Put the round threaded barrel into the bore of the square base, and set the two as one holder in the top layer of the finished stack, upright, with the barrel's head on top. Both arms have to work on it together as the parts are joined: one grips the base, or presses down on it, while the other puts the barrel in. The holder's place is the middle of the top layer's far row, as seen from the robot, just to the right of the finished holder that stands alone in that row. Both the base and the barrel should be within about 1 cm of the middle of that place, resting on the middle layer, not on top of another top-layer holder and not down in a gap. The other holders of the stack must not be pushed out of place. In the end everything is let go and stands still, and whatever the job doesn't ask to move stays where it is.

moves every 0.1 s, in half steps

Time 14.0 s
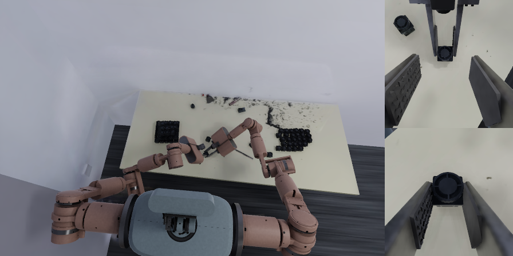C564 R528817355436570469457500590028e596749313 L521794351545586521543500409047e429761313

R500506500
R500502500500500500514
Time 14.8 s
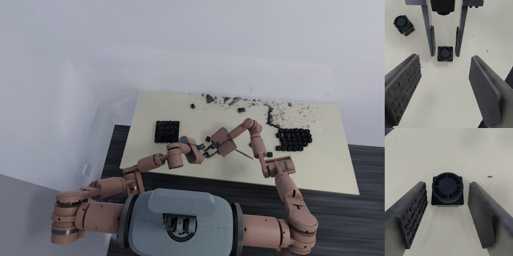C564 R528816355436571470458501591043e597749313 L521794351545586521543500409047e429761313

R550458517502512494507
R587446519506516492500 L517530507
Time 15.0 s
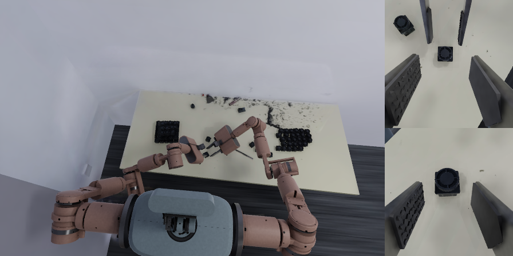C564 R532813357436572472461501592047e600750312 L521794351545586521543500409047e429761313

R611440517505522489500 L533562516
R593458511504518491500 L531564515
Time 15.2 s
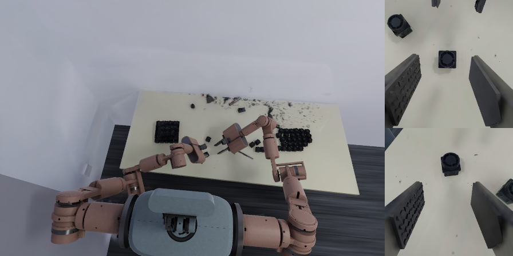C564 R543806359437575479469501595047e609752309 L524800354545586522543500410047e429762312

R566476504504510495500 L526556512
R533488502 L514530505
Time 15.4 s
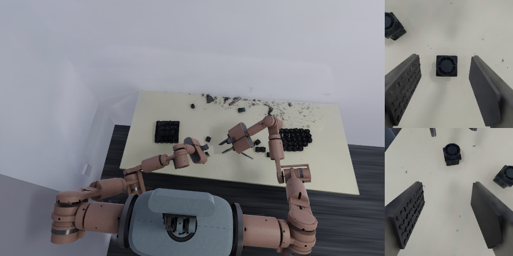C564 R551803360438576483473500596047e614752307 L527807355545587522543500410047e430762311

R510498500 L504508501
L503500500
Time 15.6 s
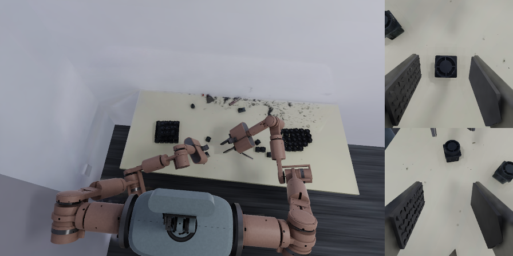C564 R552803360438577483473500596047e615752306 L527807355545587522543500410047e430762311

L501498498
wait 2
L503506502500500500495
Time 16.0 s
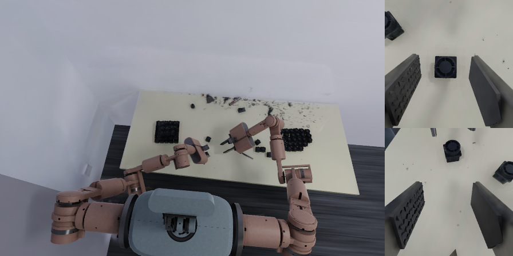C564 R552803360438577483473500596047e615752306 L527808355545587522543500410046e430762311

L506514505500500500495
L511522505
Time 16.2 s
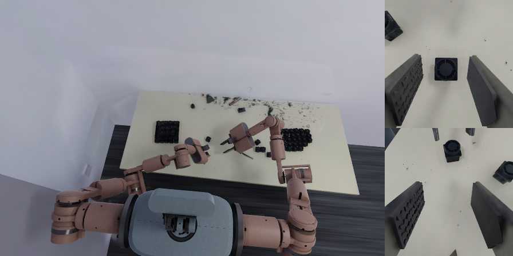C564 R552803360438577483473500596047e615752306 L528809356545587522543500410043e430762311

L515526506
L514522505
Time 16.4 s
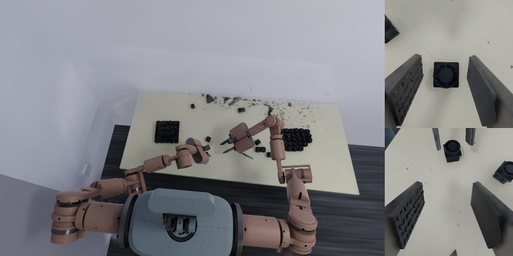C564 R552803360438577483473500596047e615752306 L530812356545587522543500410043e431762311

L509516504
L508514503
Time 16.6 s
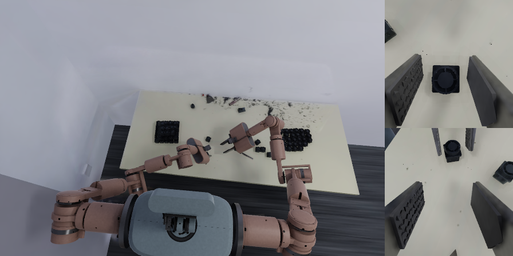C564 R552803360438577483473500596047e615752306 L531814357545587522543500410043e432762311

L508514503
L506510502
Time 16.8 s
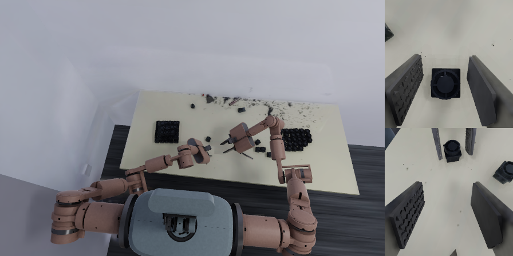C564 R552803360438577483473500596047e615752306 L531815357545587522543500410043e432761311

L504506501
L503504500500500500495
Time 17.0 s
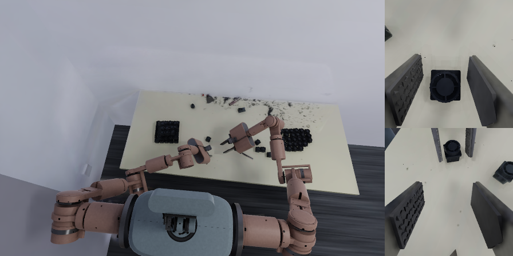C564 R552803360438577483473500596047e615752306 L532816357545587522543500410042e432761310

L500502500500498500495
L500500500500500500493
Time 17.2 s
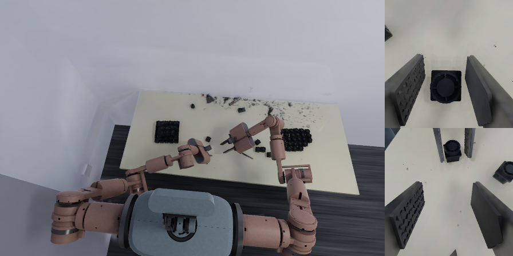C564 R552803360438577483473500596047e615752306 L532816357545587522543501410038e432761310

L501500498498500499493
L500500500498500499493
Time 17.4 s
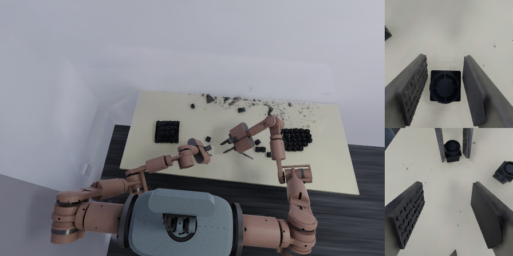C564 R552803360438577483473500596047e615752306 L532816357545586522543500410034e432761310

L500500500500500500493
L500500500500500500493
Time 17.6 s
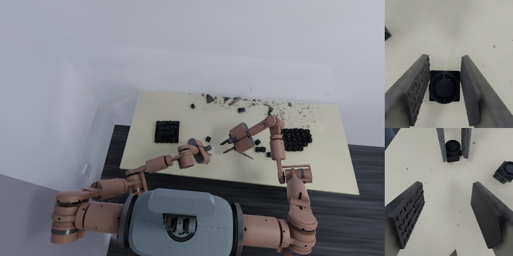C564 R552803360438577483473500596047e615752306 L532816357545586522543500410029e432761310

L500500500500500500493
L500500500500500500493
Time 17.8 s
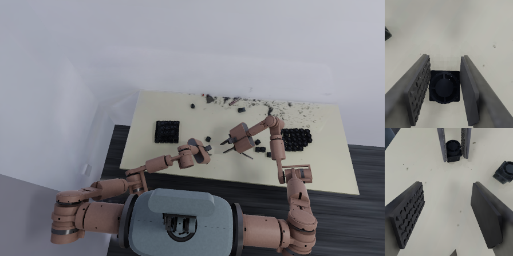C564 R552803360438577483473500596047e615752306 L532816357545586522543500410028e432761310

L500500500500500500495
L500500500500500500495
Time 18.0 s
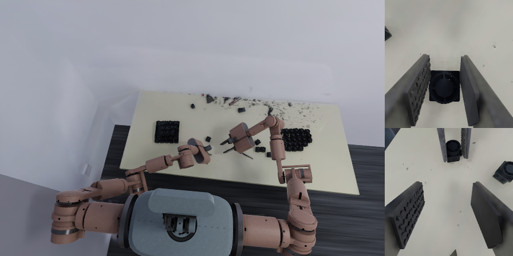C564 R552803360438577483473500596047e615752306 L532816357545586522543500410028e432761310

L500500500500500500506
hold
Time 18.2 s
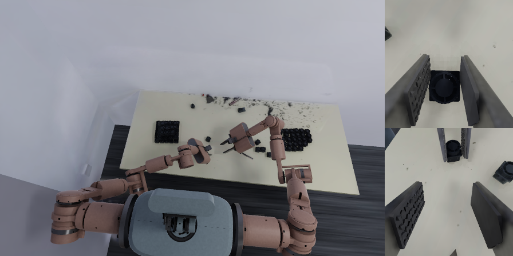C564 R552803360438577483473500596047e615752306 L532816357545586522543500410028e432761310

hold
hold
L496468502
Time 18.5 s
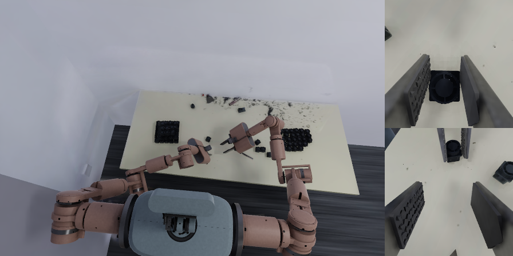C564 R552803360438577483473500596047e615752306 L531815357545587521543500410028e432761311

L494438505
L475414524498480509500
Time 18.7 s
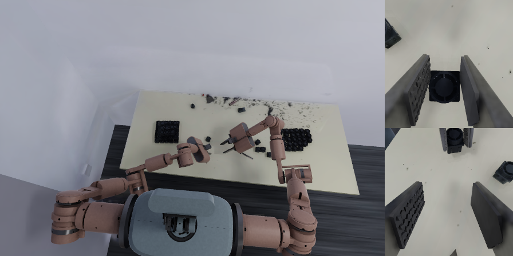C564 R552803360438577483473500596047e615752306 L531810357545587521543500410028e433760312

L457400538495460516500
L441410556500456517500
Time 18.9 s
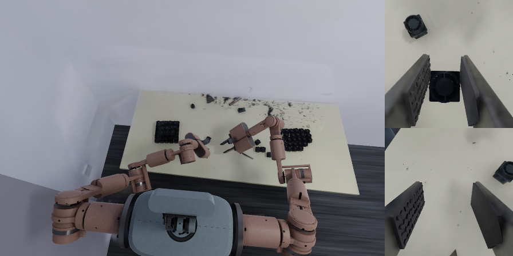C564 R552803360438577483473500596047e615752306 L524798362533590527561501421028e436752319

L425426572503456520500
L414446576503454520500
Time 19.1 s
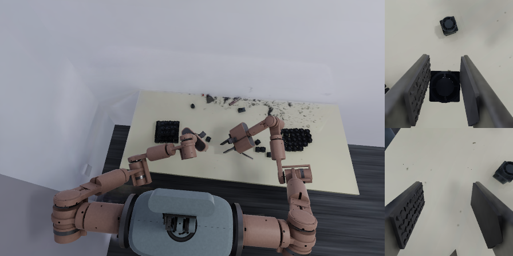C564 R552803360438577483473500596047e615752306 L516792370522592532573506432028e437745325

L411458581506456519500
L408472581509454519500
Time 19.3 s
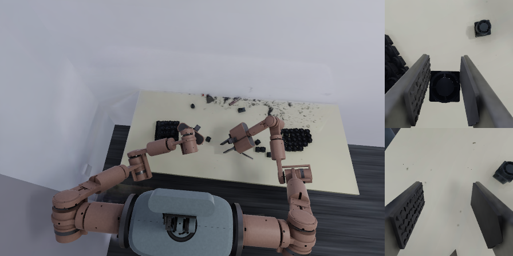C564 R552803360438577483473500596047e615752306 L509789376513593535581511442028e437741328

L405480582511452518500
L405488582513454517500
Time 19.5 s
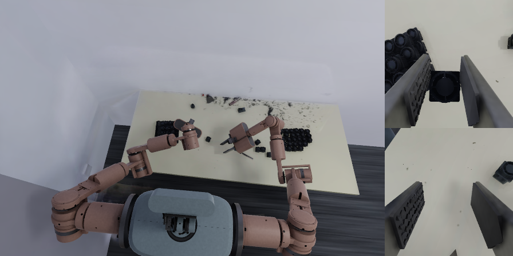C564 R552803360438577483473500596047e615752306 L499787384499592540589518459028e438737331

L405492582514454515500
L404502581517454515500
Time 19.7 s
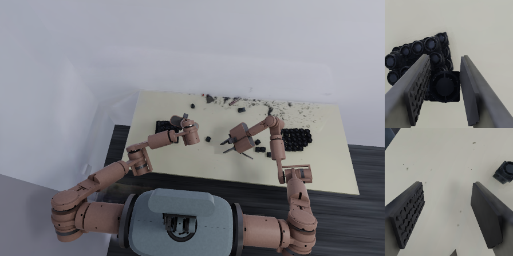C564 R552803360438577483473500596047e615752306 L486787395484588544594527481028e438733333

L404508581519456514500
L421514561515466511500
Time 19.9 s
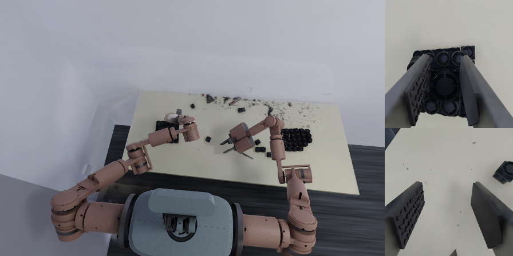C564 R552803360438577483473500596047e615752306 L476788403472584546595532498028e438732334

L437520545512474507500
L465516524508486503500
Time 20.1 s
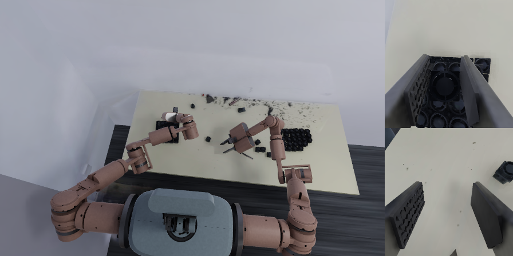C564 R552803360438577483473500596047e615752306 L471790407467582547594534507028e438731334

L486512509
L495508504
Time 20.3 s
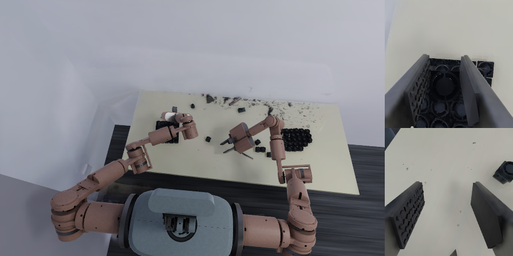C564 R552803360438577483473500596047e615752306 L470790408467582547594533508028e437731334

L497506500
L498504499
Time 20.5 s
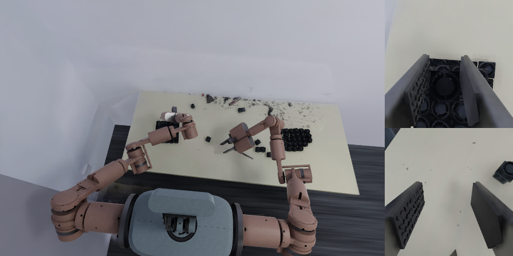C564 R552803360438577483473500596047e615752306 L470791408467582547594534508028e437732334

hold
hold
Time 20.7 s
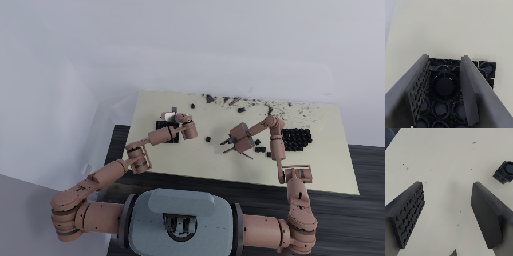C564 R552803360438577483473500596047e615752306 L470791408467582547594534508028e437732334

hold
L497512498
L495524496
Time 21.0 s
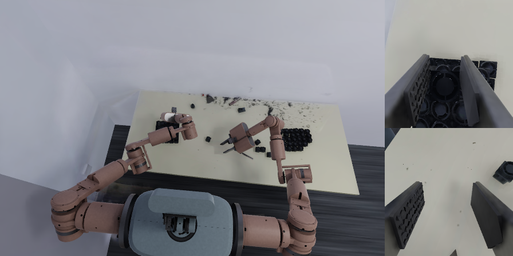C564 R552803360438577483473500596047e615752306 L469792408467582547594534508028e437732334

L494528495
L492528497
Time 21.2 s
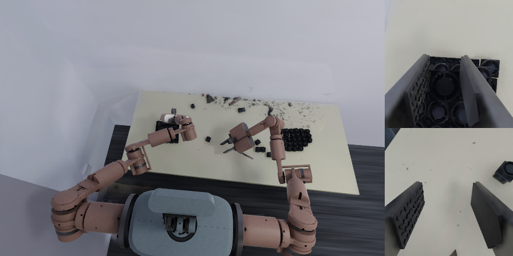C564 R552803360438577483473500596047e615752306 L469795408467582547594534508028e436734333

L492526497e502522484
L494522498e505522484
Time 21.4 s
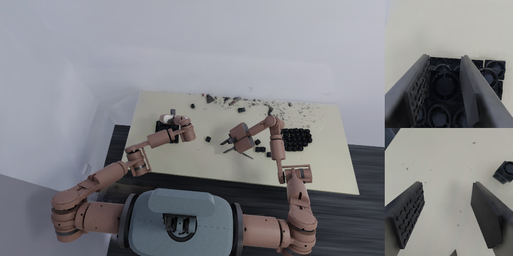C564 R552803360438577483473500596047e615752306 L467798408466581548594534508028e436737332

L496518495
L498512496
